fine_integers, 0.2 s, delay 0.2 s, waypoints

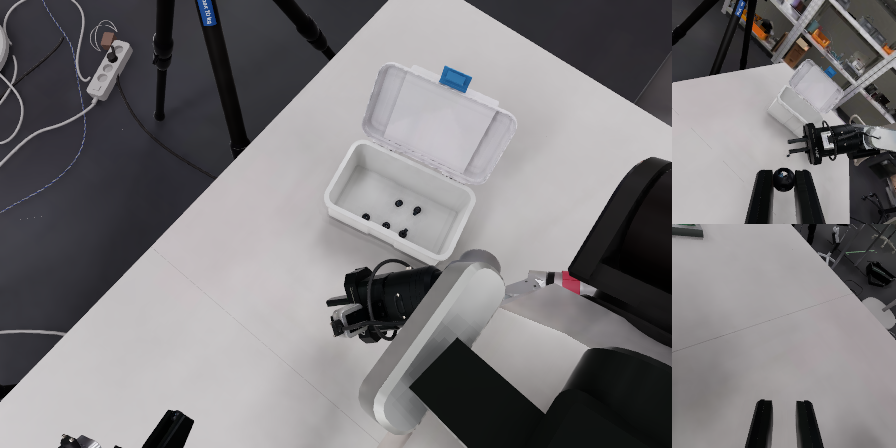R 225 -77 89, 61 53 -58, 78 -53 33, 16. L 276 184 273, 27 -92 -30, -68 -40 61, 14. Camera 151 19 940, 19 -24 -95, -78 -62 0
22451,-7732,8857,-22639,-14415,-13587,1612,27605,18364,27264,18679,-5674,7858,1416

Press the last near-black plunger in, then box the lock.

16049,-14131,4740,-25862,-8230,-11152,1748,27597,18402,27256,18668,-5693,7850,0
